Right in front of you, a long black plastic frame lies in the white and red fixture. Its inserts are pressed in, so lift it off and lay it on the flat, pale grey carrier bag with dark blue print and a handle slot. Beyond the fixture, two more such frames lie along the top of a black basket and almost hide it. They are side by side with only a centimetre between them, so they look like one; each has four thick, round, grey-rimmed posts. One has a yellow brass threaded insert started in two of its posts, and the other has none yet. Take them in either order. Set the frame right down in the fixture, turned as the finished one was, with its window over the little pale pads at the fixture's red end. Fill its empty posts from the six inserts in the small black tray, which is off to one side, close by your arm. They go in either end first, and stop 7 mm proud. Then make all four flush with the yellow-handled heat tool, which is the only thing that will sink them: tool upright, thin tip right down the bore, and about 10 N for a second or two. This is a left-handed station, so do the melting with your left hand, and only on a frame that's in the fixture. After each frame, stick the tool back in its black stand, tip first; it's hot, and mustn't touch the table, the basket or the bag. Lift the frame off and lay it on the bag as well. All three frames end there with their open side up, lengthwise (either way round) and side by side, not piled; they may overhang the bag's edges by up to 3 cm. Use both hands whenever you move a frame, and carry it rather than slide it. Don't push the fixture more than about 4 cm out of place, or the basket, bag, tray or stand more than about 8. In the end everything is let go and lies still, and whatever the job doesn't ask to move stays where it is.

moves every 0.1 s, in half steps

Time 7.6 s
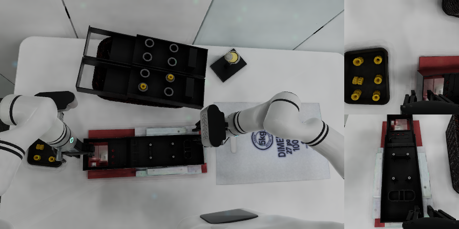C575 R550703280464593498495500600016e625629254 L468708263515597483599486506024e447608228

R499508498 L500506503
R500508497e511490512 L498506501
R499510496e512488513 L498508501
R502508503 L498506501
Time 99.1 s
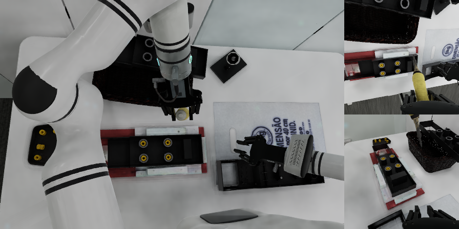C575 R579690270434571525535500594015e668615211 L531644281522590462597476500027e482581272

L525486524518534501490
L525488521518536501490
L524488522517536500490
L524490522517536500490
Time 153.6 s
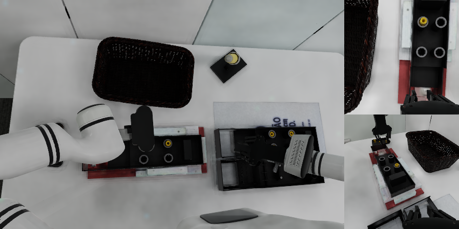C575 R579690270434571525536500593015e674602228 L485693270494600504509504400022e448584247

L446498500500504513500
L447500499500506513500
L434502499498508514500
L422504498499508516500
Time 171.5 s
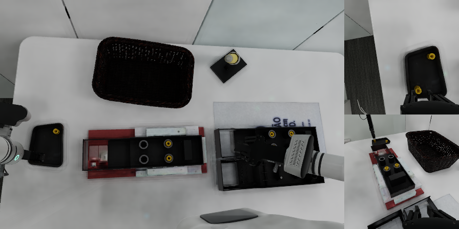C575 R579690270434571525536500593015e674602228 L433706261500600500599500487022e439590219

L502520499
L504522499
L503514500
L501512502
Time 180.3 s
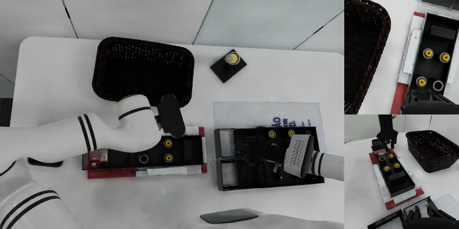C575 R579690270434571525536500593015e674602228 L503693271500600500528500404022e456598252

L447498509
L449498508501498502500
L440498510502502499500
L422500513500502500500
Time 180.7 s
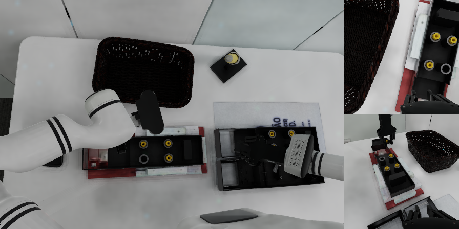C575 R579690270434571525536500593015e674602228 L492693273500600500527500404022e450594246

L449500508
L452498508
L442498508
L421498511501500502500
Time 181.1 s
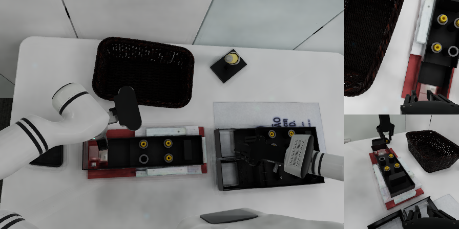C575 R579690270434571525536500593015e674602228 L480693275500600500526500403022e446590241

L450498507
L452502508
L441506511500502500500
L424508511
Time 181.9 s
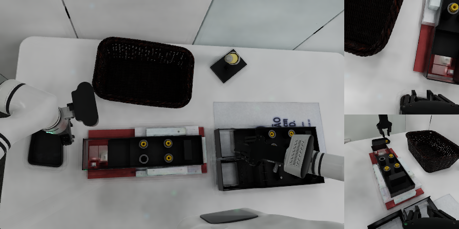C575 R579690270434571525536500593015e674602228 L456698278499600500523500403022e443590234

L466518505
L476516508
L477518509
L475518506502500499500
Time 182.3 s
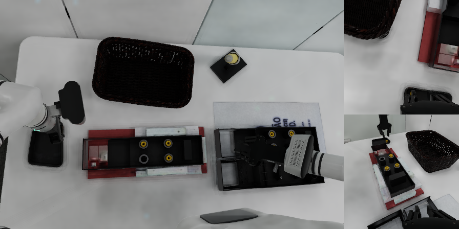C575 R579690270434571525536500593015e674602228 L450701280499600500523500403022e443592234

L484516505
L485512504
L489510506
L492508503
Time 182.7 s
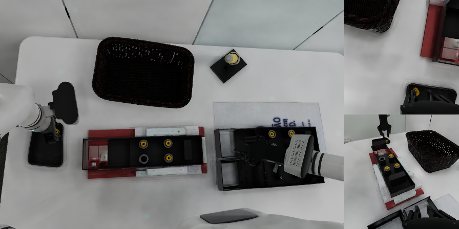C575 R579690270434571525536500593015e674602228 L446704280500600500522500403022e444594234

L495506504
L495504504
L494504505500502500500
L494504505
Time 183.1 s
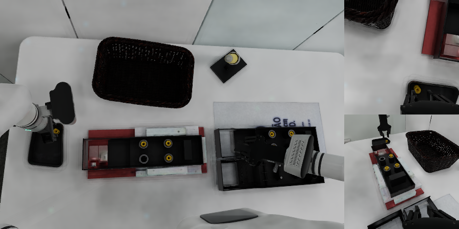C575 R579690270434571525536500593015e674602228 L444705280500600500522500402022e444595235

L498504504
hold
L502500503
hold
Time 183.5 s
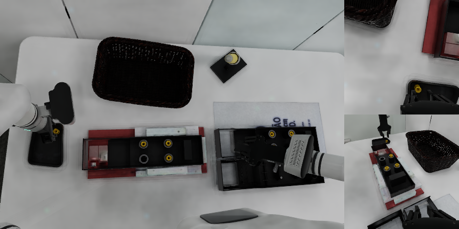C575 R579690270434571525536500593015e674602228 L444705280500600500522500402022e444596235

L502500503
hold
hold
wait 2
L502512499
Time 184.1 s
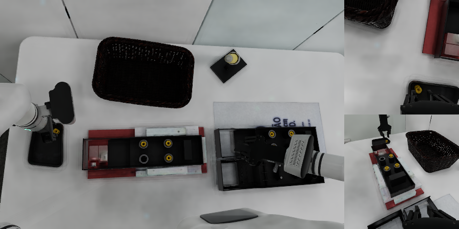C575 R579690270434571525536500593015e674602228 L444706281500600500522500402022e445596235

L502520499
L502522496
L498516494
L499514496
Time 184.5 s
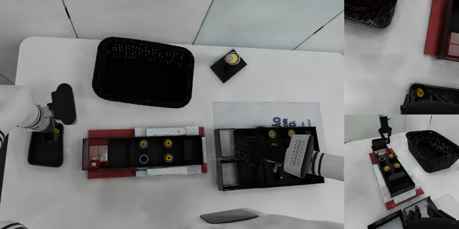C575 R579690270434571525536500593015e674602228 L444709281500600500522500402022e446598235

L498514494
L499514496
L498512494
L498510494
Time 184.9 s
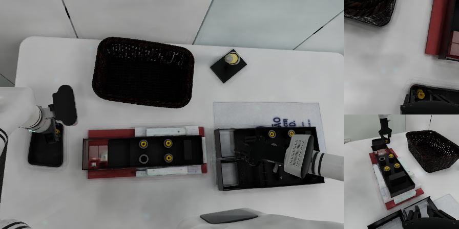C575 R579690270434571525536500593015e674602228 L444711281500600500522500402022e446600236

L498508497
L496510495
L499508496500500500486
L499506496500500500487
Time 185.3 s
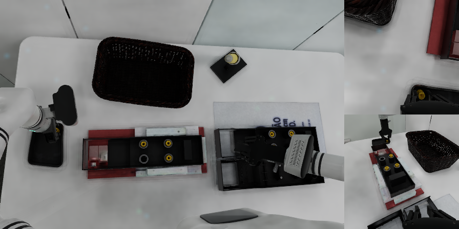C575 R579690270434571525536500593015e674602228 L444712281500600501522501402016e447600236

L500504493498500501492
L501504492497500500494
L501504492497500500494
L500504493498500501494
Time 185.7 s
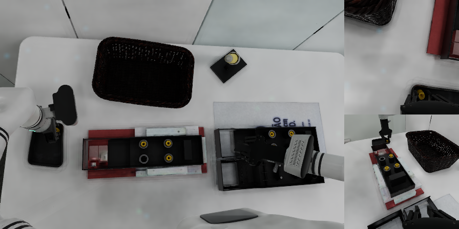C575 R579690270434571525536500593015e674602228 L444712281500600501522501402015e447600236

L500504493
L501504492
L500504490
L498504491
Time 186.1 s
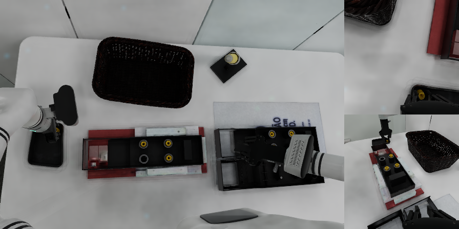C575 R579690270434571525536500593015e674602228 L444712281499600501522501402015e446600236

L498504491
L501504492
L501504492
L498504491
L504474489
L510446487
L530430483
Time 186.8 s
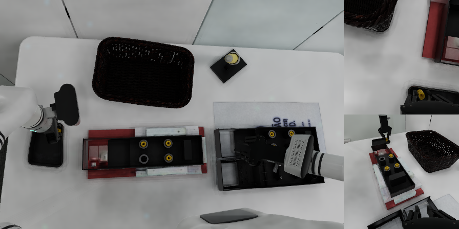C575 R579690270434571525536500593015e674602228 L448705280500600501522501402015e444596234

L551430478500496500490
L567436473
L565442470500498503490
L564460472500498503490
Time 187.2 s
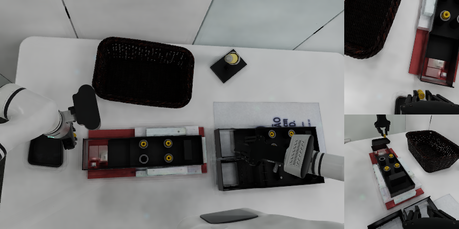C575 R579690270434571525536500593015e674602228 L463693275501600501525500403015e441587232

L561476478e501502502
L553484481498500501490e504512505
L559494476498498501490
L563500478
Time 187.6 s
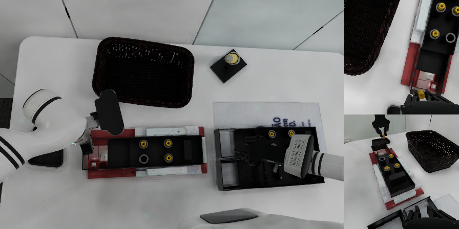C575 R579690270434571525536500593015e674602228 L475690271500600501528501404015e442588234

L568502477500500500490
L566502478
L568504477
L568504477500500500490
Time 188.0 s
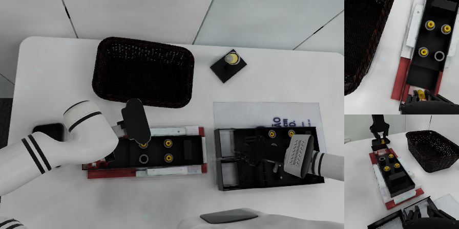C575 R579690270434571525536500593015e674602228 L488691267500600501529501404015e446594239

L568504477
L571504478500500500490
L565502480
L542502486
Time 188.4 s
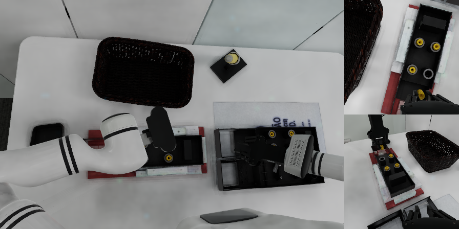C575 R579690270434571525536500593015e674602228 L501691263500600501531501405015e452600245

L532508489
L529512489498500501490
L532510489
L524510492
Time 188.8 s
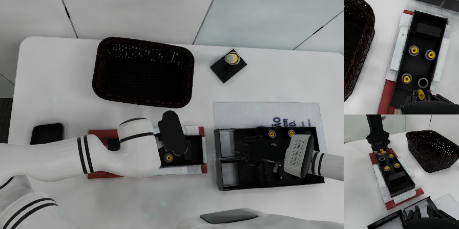C575 R579690270434571525536500593015e674602228 L507693261500600500530500405015e456604248

L517508493
L512506493
L509506496
L509506496
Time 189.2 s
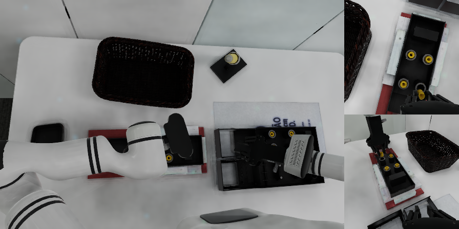C575 R579690270434571525536500593015e674602228 L510694260500600500530500405015e458606250

L508504497
L508504497
L506506495
L502504496
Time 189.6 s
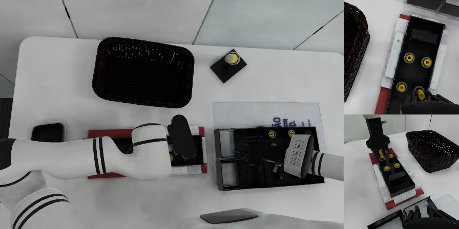C575 R579690270434571525536500593015e674602228 L512695260500600500530500405015e460608250

hold
hold
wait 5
L501502502
L501504502
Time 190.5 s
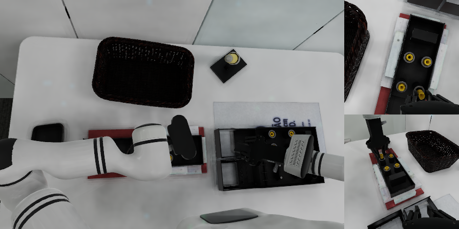C575 R579690270434571525536500593015e674602228 L511695260500600500530500405015e460608250

L501508502
L503510500
L502508499
L503508498
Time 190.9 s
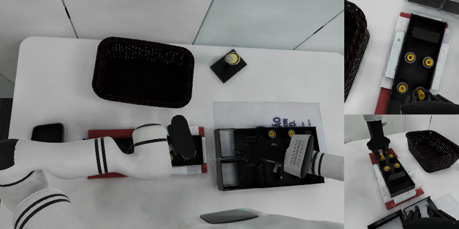C575 R579690270434571525536500593015e674602228 L511697260500600500530500405015e460609250

L502510499
L500510500
L500506500
hold
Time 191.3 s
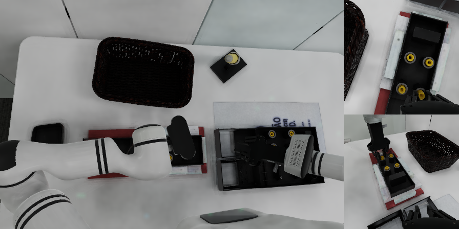C575 R579690270434571525536500593015e674602228 L512698260500600500530500405015e460609250

hold
hold
L500500500500498500514
L500500500500498500507
L500500500500500500505
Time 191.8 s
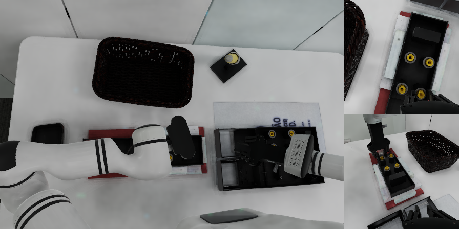C575 R579690270434571525536500593015e674602228 L511698260500600500531500405023e460609250

hold
hold
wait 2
L500476500
L500452500
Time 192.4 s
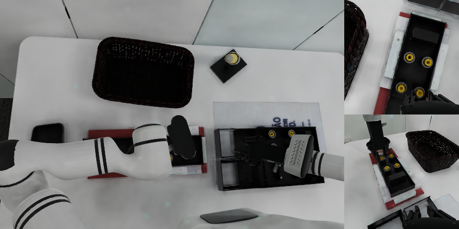C575 R579690270434571525536500593015e674602228 L512695260500600500531500405023e461608251

L515454526507508502500
L525468551512514506500
L539474563515516506500
L526484538508510504500
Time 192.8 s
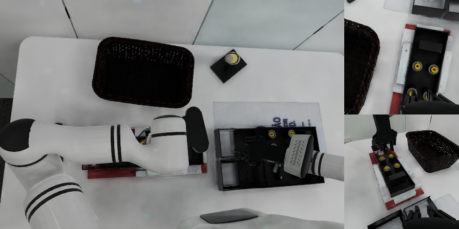C575 R579690270434571525536500593015e674602228 L516689268496600507523508403023e467605259

L526484538508512504508
L528480551512516506508
L541474562515518506506
L526482538509510506500
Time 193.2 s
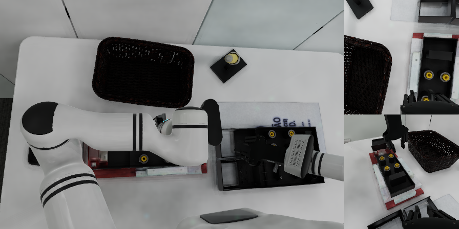C575 R579690270434571525536500593015e674602228 L521685278493599515513516402030e475602265

L526482538509512506505
L530480550512516506505
L538476561515518506500
L525484537508510504500
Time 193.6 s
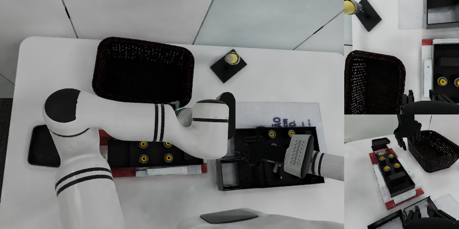C575 R579690270434571525536500593015e674602228 L527682287491597523503523403034e482600269

L525484537508512504506
L530478550512516506505
L538474561515518506500
L541476559516518508506
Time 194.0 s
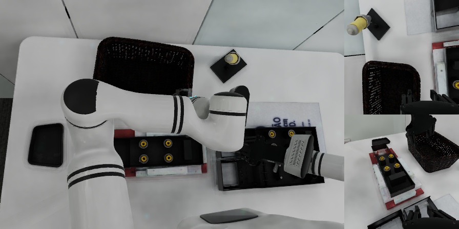C575 R579690270434571525536500593015e674602228 L532678298489594532492531405039e489596272

L541476559517520510506
L538478549513518508500
L538478549515520506505
L542476553519524509505
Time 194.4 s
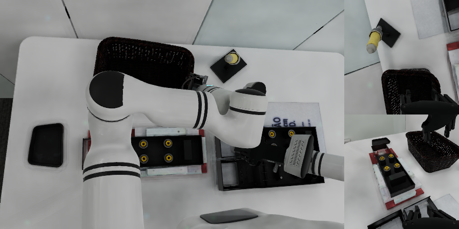C575 R579690270434571525536500593015e674602228 L539673309489589543477540411046e497593274

L534482539515516506500
L535482537515518506500
L539482543518524511500
L546478546522528513500
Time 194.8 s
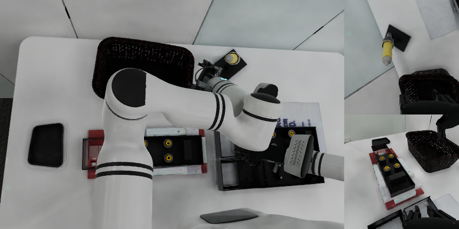C575 R579690270434571525536500593015e674602228 L546670318490582556462548421048e503591274

L547480540522530513500
L543484531523530511500
L541486525523528511500
L542488516521528512500
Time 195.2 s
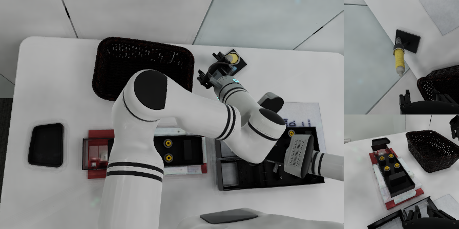C575 R579690270434571525536500593015e674602228 L554667324495571570443555439048e508591274

L544488515522530513500
L526494508513518508500
L524496505511516504500
L525494507513518508500
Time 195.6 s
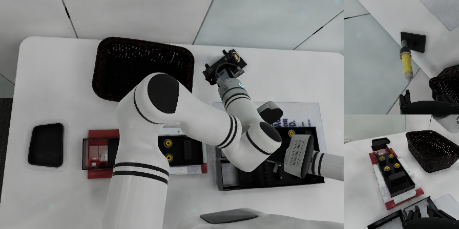C575 R579690270434571525536500593015e674602228 L559665327501563578432557454048e511591274

L526494505513518508500
L520496503508512504500
L512496503507510502500
L514496502508510504500
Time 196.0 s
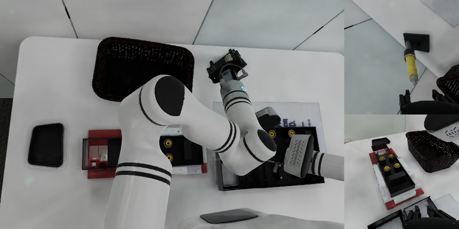C575 R579690270434571525536500593015e674602228 L562664328506558581426557464048e513592273

L514498502506510505500
L514498502505510504500
L511496504507508502500
L512496503507508502500
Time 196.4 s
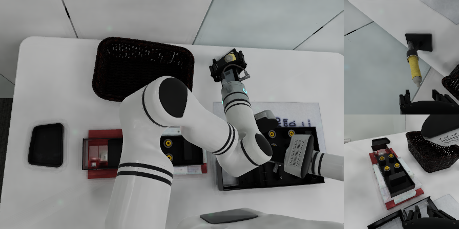C575 R579690270434571525536500593015e674602228 L564664328509554583423557471048e513592273

L511500502505508504500
L506500501
hold
hold
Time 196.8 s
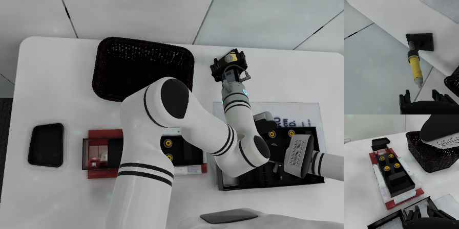C575 R579690270434571525536500593015e674602228 L565664329511553584422556474048e514593273

hold
L512520509498498497500
L523540521496496495500
L527550520496498495500
L527546513
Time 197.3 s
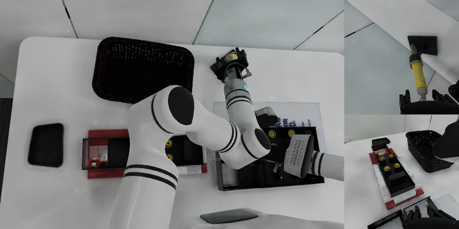C575 R579690270434571525536500593015e674602228 L569670333510554584424558472048e517597271

L518534507
L515526506
L513524508
L512520506
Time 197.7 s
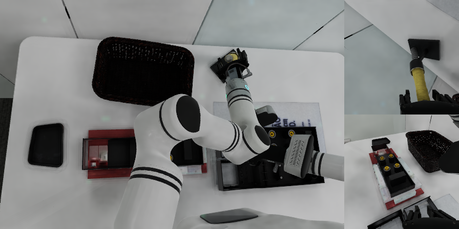C575 R579690270434571525536500593015e674602228 L572675335511554584424558472048e520600269

L510518503
L507514502e518500494
L506512501e518498494
L508506501
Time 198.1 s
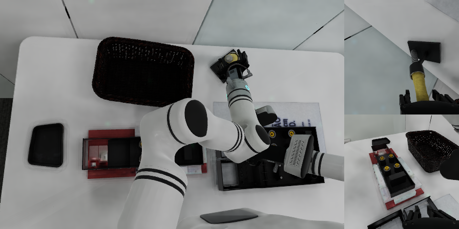C575 R579690270434571525536500593015e674602228 L573678336511554583423558472048e522601268

L507508502
L505510504
L505510504
L503506500500500500460
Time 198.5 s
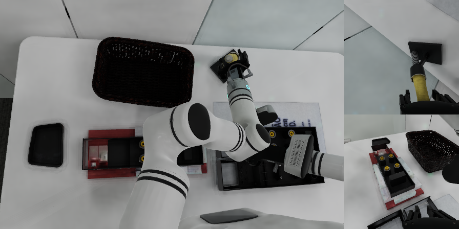C575 R579690270434571525536500593015e674602228 L574679336511554583424558472043e523602267

L502504499500498500460
L500502500500498500463
L500500500500500500474
L499500498500500500474
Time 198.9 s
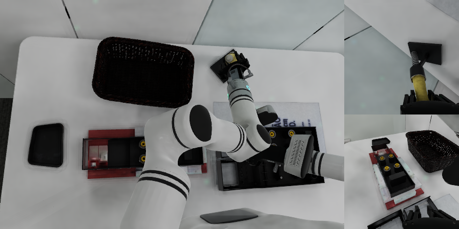C575 R579690270434571525536500593015e674602228 L574679336510554584424558472027e524602267

L499500498500500500474
hold
hold
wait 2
L492486493
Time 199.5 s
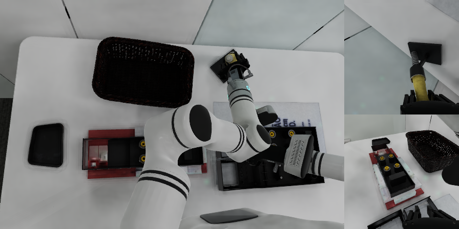C575 R579690270434571525536500593015e674602228 L574679336511554584423558472027e523601267

L486470488
L475456486492486493490
L469446485485472486490
L466442485484468485490
